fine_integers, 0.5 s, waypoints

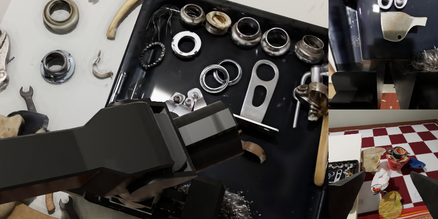R 354 -307 274, 78 1 -62, 2 -100 0, 85. L 256 85 2, 0 1 -100, 15 -99 -1, 10. Camera 151 1 749, 28 14 -95, 44 -90 0
35420,-30650,27435,-28214,-211,-13621,8506,25581,8461,158,-31244,-2420,0,963

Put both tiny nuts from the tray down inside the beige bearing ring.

35431,-30649,27471,-28204,-210,-13637,8506,25643,8450,2220,-31291,-2572,54,0
